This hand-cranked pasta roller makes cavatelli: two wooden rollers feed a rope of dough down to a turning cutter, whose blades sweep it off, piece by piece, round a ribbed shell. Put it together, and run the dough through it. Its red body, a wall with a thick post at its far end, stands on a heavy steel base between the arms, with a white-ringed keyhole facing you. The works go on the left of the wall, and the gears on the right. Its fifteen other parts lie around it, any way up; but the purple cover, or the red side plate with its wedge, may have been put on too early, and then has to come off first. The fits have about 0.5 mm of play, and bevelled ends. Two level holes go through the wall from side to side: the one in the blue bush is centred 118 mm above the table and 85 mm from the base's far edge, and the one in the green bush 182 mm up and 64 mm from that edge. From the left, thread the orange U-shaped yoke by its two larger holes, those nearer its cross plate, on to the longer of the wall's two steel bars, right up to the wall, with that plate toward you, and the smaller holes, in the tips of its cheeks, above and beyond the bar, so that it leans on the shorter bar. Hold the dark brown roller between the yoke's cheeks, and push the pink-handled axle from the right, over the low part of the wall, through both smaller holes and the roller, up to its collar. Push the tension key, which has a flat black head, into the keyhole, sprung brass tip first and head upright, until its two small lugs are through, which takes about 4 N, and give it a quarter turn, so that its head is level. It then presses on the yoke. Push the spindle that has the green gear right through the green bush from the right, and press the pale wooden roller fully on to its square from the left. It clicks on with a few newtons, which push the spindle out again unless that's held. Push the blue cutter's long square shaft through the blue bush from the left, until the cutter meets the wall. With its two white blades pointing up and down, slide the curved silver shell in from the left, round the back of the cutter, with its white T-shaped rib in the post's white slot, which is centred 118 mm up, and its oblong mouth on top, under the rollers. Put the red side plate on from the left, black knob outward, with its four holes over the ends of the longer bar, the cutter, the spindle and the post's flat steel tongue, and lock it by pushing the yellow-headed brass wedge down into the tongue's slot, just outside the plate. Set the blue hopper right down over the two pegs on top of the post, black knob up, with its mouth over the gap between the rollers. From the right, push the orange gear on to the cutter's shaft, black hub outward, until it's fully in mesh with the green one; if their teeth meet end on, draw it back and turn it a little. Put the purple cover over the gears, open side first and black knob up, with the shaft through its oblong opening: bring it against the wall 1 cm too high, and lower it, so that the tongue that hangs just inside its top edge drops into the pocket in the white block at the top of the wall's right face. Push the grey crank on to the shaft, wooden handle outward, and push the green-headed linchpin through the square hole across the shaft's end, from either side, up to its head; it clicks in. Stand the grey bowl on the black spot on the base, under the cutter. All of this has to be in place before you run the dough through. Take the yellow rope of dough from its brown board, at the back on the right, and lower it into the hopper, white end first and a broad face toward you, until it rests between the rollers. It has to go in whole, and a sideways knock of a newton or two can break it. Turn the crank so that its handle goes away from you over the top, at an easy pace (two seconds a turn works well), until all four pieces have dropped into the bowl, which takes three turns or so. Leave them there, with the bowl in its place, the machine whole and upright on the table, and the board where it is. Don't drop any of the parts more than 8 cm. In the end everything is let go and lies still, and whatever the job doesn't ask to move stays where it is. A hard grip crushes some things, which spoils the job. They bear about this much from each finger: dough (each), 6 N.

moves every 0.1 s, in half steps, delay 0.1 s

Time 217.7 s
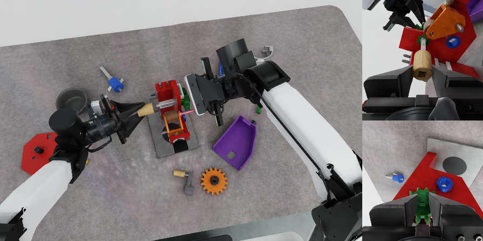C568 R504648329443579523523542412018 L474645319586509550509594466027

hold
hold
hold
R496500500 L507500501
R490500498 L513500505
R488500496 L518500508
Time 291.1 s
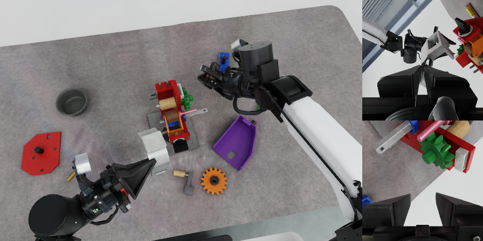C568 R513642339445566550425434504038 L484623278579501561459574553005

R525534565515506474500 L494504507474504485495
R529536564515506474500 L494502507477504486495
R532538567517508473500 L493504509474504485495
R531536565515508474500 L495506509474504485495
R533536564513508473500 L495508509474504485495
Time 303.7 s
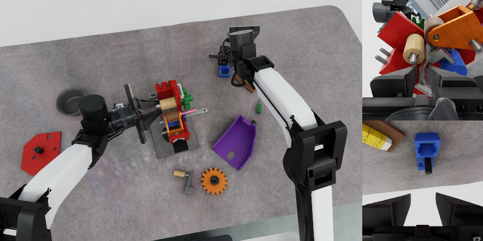C568 R541669383502567574400495506038 L485652326589518543519569431017

L472502490
L476504490
L479502491
L482502494
L482502494
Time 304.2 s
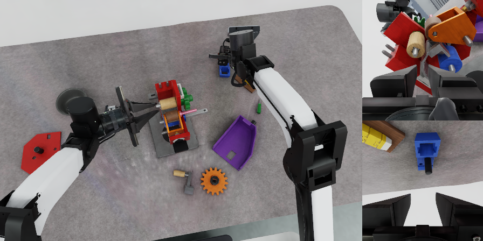C568 R541669383502567574400495506038 L480651324588518543520569431017

L482504492
L482504494
L488504496
L491504499
L494506500
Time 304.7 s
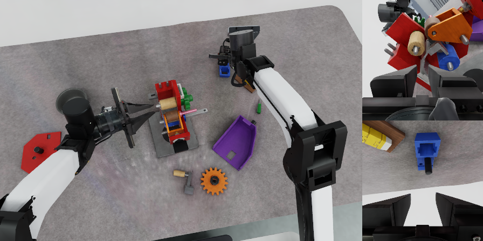C568 R541669383502567574400495506038 L478651323588518543520569431017

L494506500
L494504500
L494504500
L494504500
L496504502
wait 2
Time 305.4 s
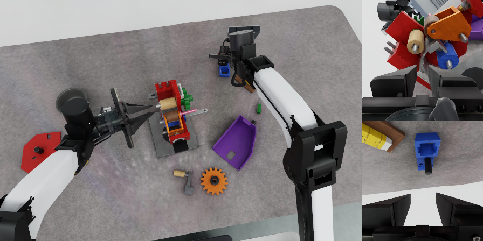C568 R541669383502567574400495506038 L478651322588519543519569430017

hold
L494502500497496503500
L487502501496492506500
L476508499490486513500
L467516499486480519500
L462530496480478524500
L461540495478478526500
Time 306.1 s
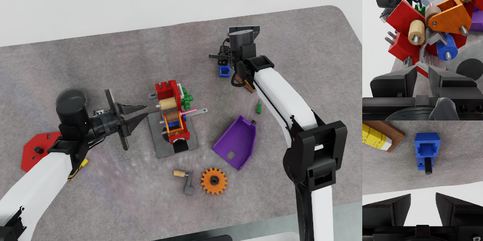C568 R541669383502567574400495506038 L473653322581530550520566428017

L458548493477478529506
L458550492477480529506
L455552491478482531507
L453550491478482531500
L449546493479482533506
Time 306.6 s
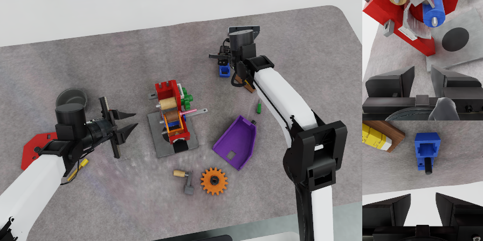C568 R541669383502567574400495506038 L462666320561559553518555419026

L447546492479484533500
L443546489479486533505
L441548488477486533500
L438544487478486535505
L436540486478488535500
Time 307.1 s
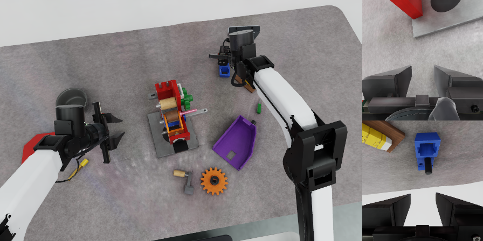C568 R541669383502567574400495506038 L450676318537580547514545412034

L432534483478488535500
L430532482478488535500
L427528481478490535500
L422524480476490536500
L419518477476490536500
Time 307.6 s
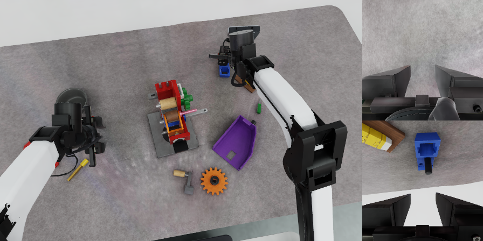C568 R541669383502567574400495506038 L435682315513592536511535407036

L418514475476490536500
L419508477476490536500
L426502479479492533500
L442500481484494524500
L454500482486496519500
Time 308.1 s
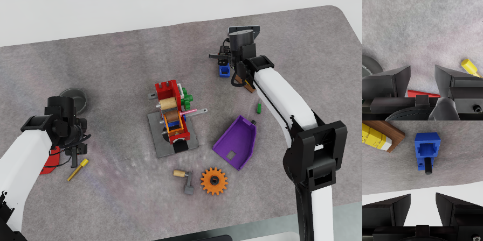C568 R541669383502567574400495506038 L417685311485597520510522403036

L460498486487496516500
L464498487489496515500
L469498489491496515500
L475498491492496512500
L480498493493498509500
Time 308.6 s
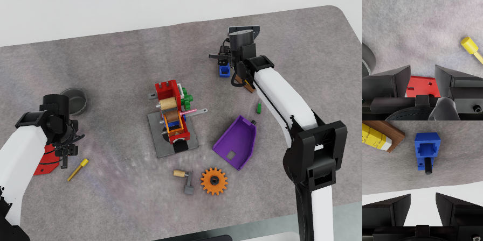C568 R541669383502567574400495506038 L411684309477596514510517402036

L481498491493498509500
L481498491493498509500
L479496491493498509500
L480498493492496508500
L486498493494498507500
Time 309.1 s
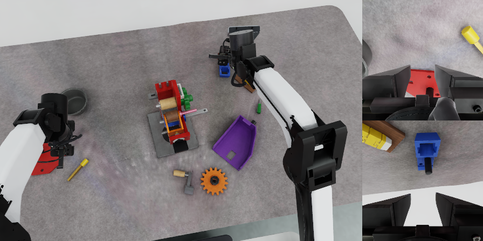C568 R541669383502567574400495506038 L407684308472595510510514401036

L492500492
L496500495
L496500495
L496500495
L496500495
L498500496
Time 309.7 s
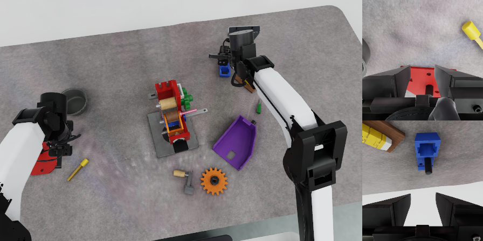C568 R541669383502567574400495506038 L406684308470595509510512401036

hold
hold
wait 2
L488498498499498503500
L479496496496498506500
L452488489489496515500
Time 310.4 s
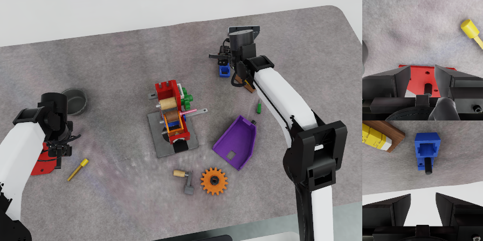C568 R541669383502567574400495506038 L405684307468595507511511401036

L435482484484494524500
L428482478482494525500
L434488476483496522500
L456492483486498514500
L466506490490500508500
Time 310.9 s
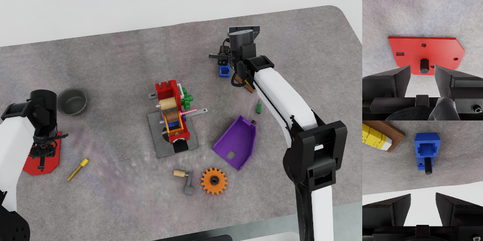C568 R541669383502567574400495506038 L390681303452588495514502401036

L471516493493500505500
L474516494
L481518497
L487520499
L488520498
